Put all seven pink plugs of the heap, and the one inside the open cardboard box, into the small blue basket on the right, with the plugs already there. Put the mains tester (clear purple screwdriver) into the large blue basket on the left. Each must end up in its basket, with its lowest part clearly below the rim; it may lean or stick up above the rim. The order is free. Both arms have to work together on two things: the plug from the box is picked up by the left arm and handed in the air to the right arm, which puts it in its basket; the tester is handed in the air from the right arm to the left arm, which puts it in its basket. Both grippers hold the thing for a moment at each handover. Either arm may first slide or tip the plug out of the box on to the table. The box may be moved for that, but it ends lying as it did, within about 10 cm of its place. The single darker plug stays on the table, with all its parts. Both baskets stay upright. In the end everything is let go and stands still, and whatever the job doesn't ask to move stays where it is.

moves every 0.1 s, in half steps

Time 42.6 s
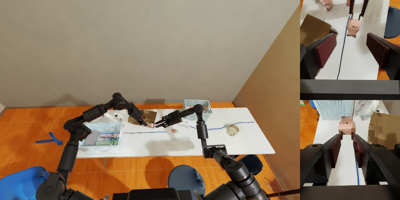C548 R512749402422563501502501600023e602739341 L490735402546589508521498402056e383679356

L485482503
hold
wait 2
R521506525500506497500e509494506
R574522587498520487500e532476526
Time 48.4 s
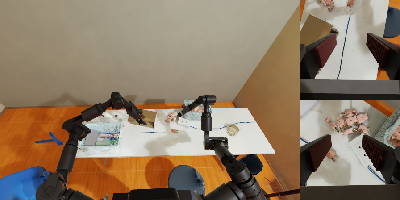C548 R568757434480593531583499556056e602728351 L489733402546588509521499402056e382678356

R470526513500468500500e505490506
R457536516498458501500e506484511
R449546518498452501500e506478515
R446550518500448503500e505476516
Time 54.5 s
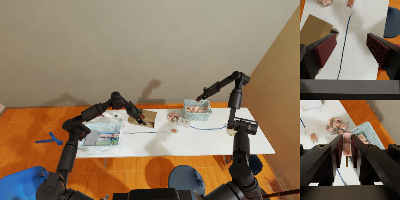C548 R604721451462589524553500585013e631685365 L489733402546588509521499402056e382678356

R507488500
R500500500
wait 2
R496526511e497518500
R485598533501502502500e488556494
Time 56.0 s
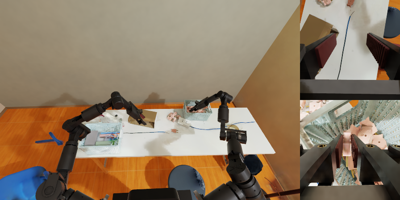C548 R602772460463589527559500581014e627711359 L489733402546588509521499402056e382678356

R500500500501500502521
R500500500501500502521
R498500501500500500517
hold
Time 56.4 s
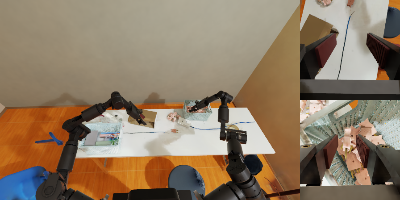C548 R601771460463589528559499581033e627711359 L489733402546588509521499402056e382678356

hold
hold
hold
R498480504497504500500e496486508
R497428512493512500500e483448525
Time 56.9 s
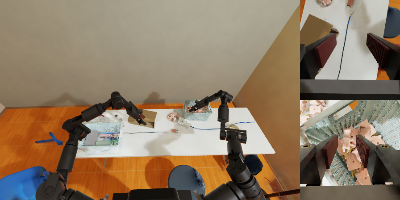C548 R601768461463589527561501579033e625707360 L489733402546588509521499402056e382678356

R493366518487524500500e471406541
R496320515486532501500e465372543
R501306502486534501500e469364535
R504328489488530501500e477378519
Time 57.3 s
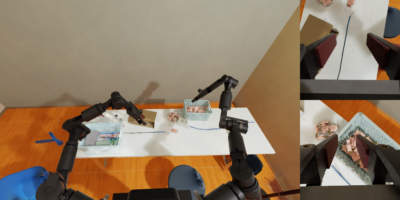C548 R601735462469592525578510562033e620686367 L489733402546588509521499402056e382678356

R504382489493520500500e489418508
R502448496498508501500e495462504
R502490499
hold
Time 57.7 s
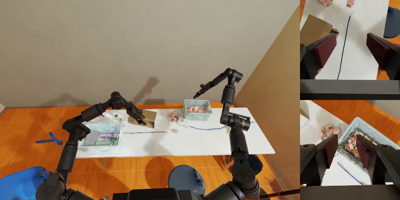C548 R602724461470592525582511557033e618677368 L489733402546588509521499402056e382678356

hold
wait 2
R496504498499502498500e494500502
R486516498495510496500e481510501
R474532495491520494500e467524502
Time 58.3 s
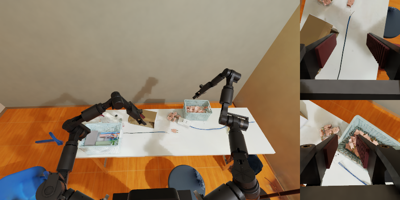C548 R600727460473593524585511551033e616679368 L489733402546588509521499402056e382678356

R461546491490528493500e451540501
R452554488488534491500e440550500
R448556484490540490500e432554495
R449554481493542490500e430558489
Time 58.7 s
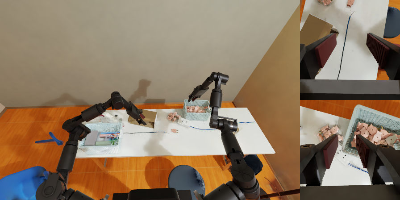C548 R591737458486596523597509524033e604689368 L489733402546588509521499402056e382678356

R452552478494542492500e432556485
R455544476496540495500e438550484
R461534477498536497500e445544483
R471526481499528498500e457532485
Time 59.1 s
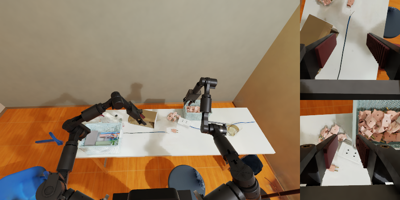C548 R583745454495597524600506495033e593698365 L489733402546588509521499402056e382678356

R483516487499516498500e474520489
R492508493500506500500e489508496
hold
hold
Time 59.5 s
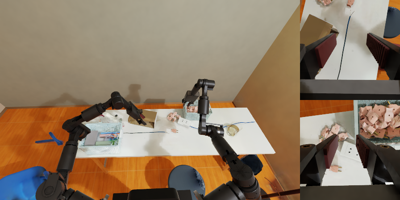C548 R582746453497597524599506490033e590701364 L489733402546588509521499402056e382678356

hold
hold
R498504501500504500500e494500499
R488518501499512498500e484508495
R477538499500522497500e470520487
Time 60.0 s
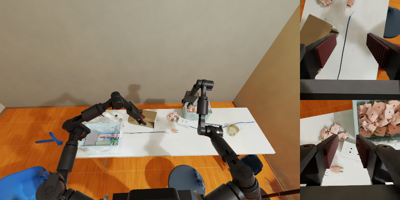C548 R580749453499597524598506483033e587702363 L489733402546588509521499402056e382678356

R466554495502530499500e456534478
R460566490502536499500e446540470
R455574486503540498500e438540464
R451574481504542499500e436542458
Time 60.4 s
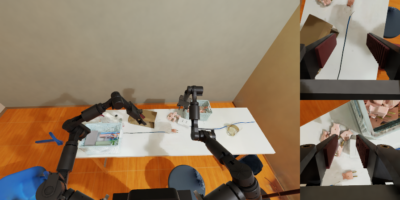C548 R573762451507596525589505455033e577709357 L489733402546588509521499402056e382678356

R451572477504542499500e437538455
R454566474507538500500e440534452
R455558473507534500500e444532452
R462548476507530500500e455524459
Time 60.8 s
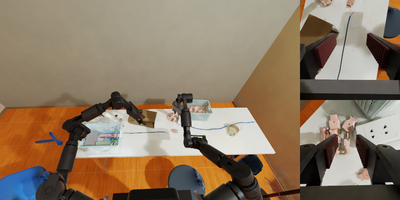C548 R564774447514595528573509432033e566716348 L489733402546588509521499402056e382678356

R471534481504520499500e466516468
R482522486503512500500e480510480
R492508493e491504492
hold
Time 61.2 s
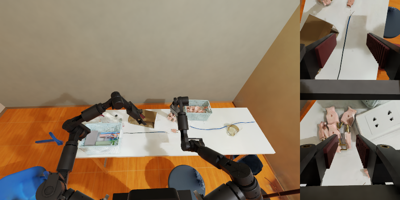C548 R561778444517594528567510427033e562718344 L489733402546588509521499402056e382678356

hold
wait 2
R503532510e510506503
R510594527e525516507
R513612525e530518507
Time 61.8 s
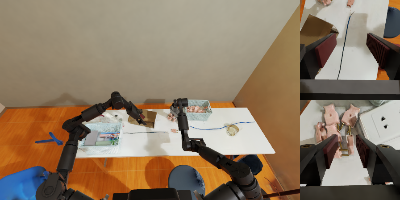C548 R562789448516594529567511426033e564719345 L489733402546588509521499402056e382678356

R509564508e518510504
R504516499
hold
hold
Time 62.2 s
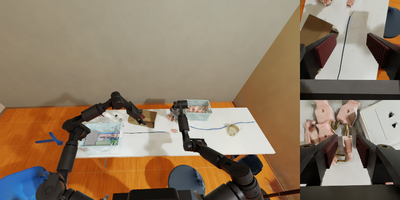C548 R563794448517594528567510426033e566720345 L489733402546588509521499402056e382678356

hold
hold
R498500501500500500495
R498500501500500500495
R500500500500500500495
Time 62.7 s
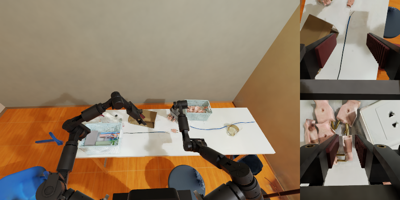C548 R563794448517594528567510426029e566720345 L489733402546588509521499402056e382678356

R500500500500500500492
R500500500500500500495
R500500500500500500492
R500500500500500500492
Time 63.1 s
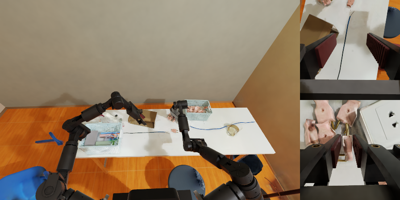C548 R563794448517594528567510426019e566720345 L489733402546588509521499402056e382678356

R500500500500500500495
R500500500500500500492
R500500500500500500493
R500500500500500500495
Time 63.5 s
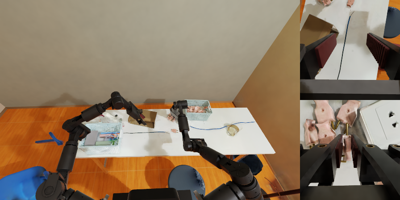C548 R563794448517594528567510426014e566720345 L489733402546588509521499402056e382678356

R498474497500500500495e493494500
R493424490500500500506e481482501
R490412490e478478501
R493450498e488486501
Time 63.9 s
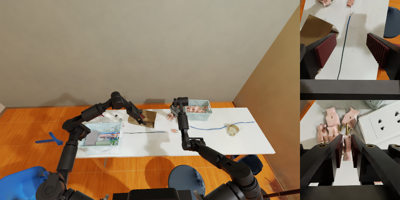C548 R562781448517594529567511427014e563718345 L489733402546588509521499402056e382678356

R497488500
hold
hold
hold
R534444519500500497500e511472524
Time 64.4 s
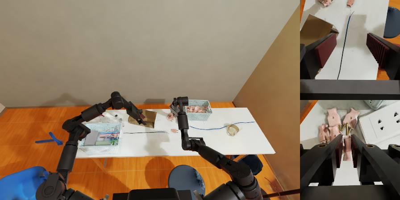C548 R562780447517595528567510427014e564715347 L489733402546588509521499402056e382678356

R602318547501500494500e533404572
R650216556e556344600
R598304535e540388565
R558376512502506503500e529422536
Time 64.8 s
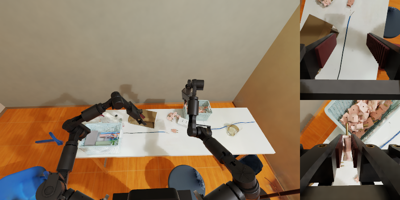C548 R583741454519594528567509426014e571696359 L489733402546588509521499402056e382678356

R526442498e516456518
R515468504
hold
hold
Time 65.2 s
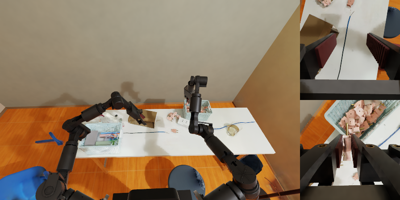C548 R586735454519594529566509426014e573693361 L489733402546588509521499402056e382678356

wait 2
R518524511e515508504
R572584537500498500500e550536510
R638646555e587566513
R682674552502502499500e610578508
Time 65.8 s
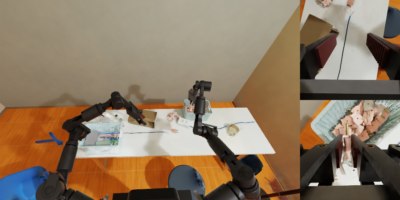C548 R604754463518594529568510427014e583700362 L489733402546588509521499402056e382678356

R683656536e607572500
R635602517503504498500e576546496
R561542505e534522495
R513510500
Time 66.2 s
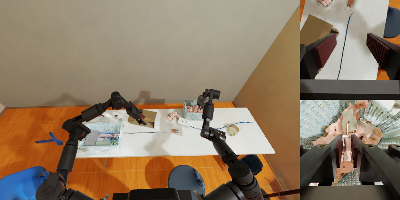C548 R626772466520593530567510426014e596710362 L489733402546588509521499402056e382678356

R500500500
hold
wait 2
R500500500500500500540
R500500500500500500540
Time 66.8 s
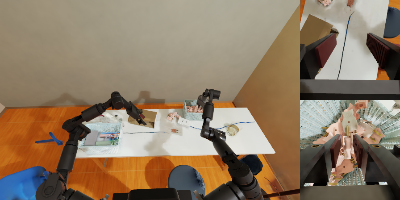C548 R626772466520593530567510426032e596710362 L489733402546588509521499402056e382678356

R500500500500500500540
R500500500500500500540
R500500500500500500530
R500500500500500500519
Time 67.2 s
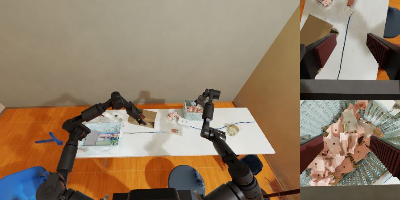C548 R626772466520593530567510426081e596710362 L489733402546588509521499402056e382678356

R500500500500500500506
hold
hold
R446484498500496503500e473494497
R324440483500488507500e413488487
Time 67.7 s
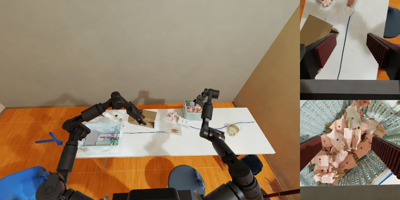C548 R617769465518594530568511427084e592709361 L489733402546588509521499402056e382678356

R232398464503482510500e365482473
R267404461506484508500e383482470
R387450479504492505500e444492482
R471488494
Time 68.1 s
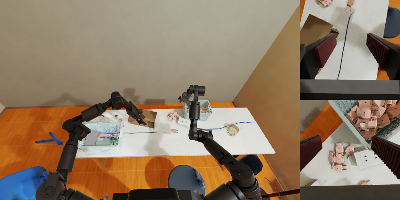C548 R581755460510593534573516434084e574706357 L489733402546588509521499402056e382678356

hold
hold
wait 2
R463534487498496497500e485520483
R376606453495486494500e456558450
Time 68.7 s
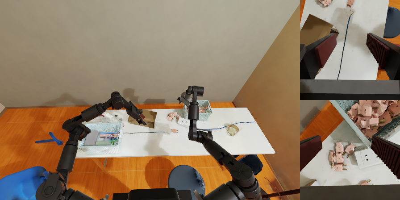C548 R576760459511593534574515434084e573709355 L489733402546588509521499402056e382678356

R304658413492476493500e435582419
R325638411492478496500e445566426
R414564451496488498500e474528465
R479514488
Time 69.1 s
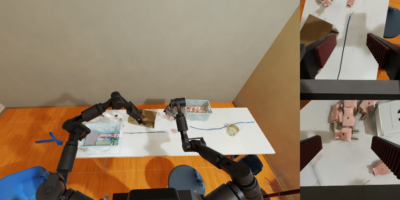C548 R550781445510595531581510443084e564719344 L489733402546588509521499402056e382678356

hold
hold
hold
R500520507e504500502
R502566523e513500508
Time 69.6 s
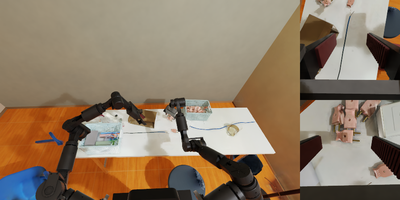C548 R550784447510594532581511443084e564719345 L489733402546588509521499402056e382678356

R504600529e518500511
R507590520e516500511
R505542506e509498506
R501510502
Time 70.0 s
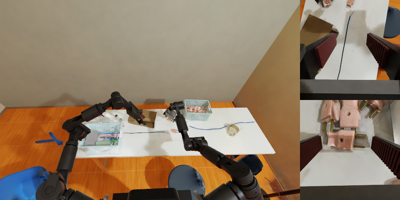C548 R551798450510595531581510443084e567720346 L489733402546588509521499402056e382678356

hold
hold
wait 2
R500500500500500500495
R500500500500500500495
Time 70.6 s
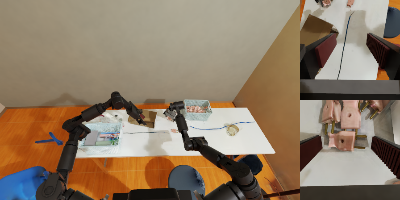C548 R551798450510595531581510443082e567720346 L489733402546588509521499402056e382678356

R500500500500500500495
R500500500500500500492
R500500500500500500492
R500500500500500500492
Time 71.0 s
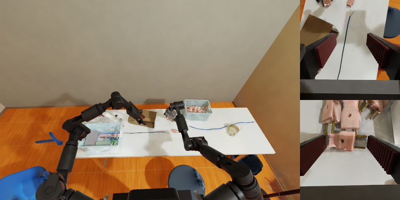C548 R551798450510595531581510443071e567720346 L489733402546588509521499402056e382678356

R499500498500500500492
R500500500500500500492
R500500500500500500492
R500500500500500500492
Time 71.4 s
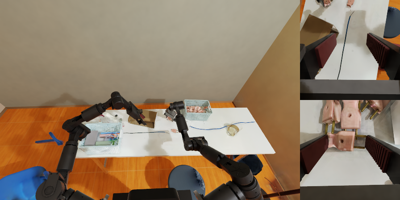C548 R551798450510594531581510443066e567719346 L489733402546588509521499402056e382678356

R500500500500500500495
R492474509500500500495e496478511
R478426524500500500506e487440530
R471410529e485428533
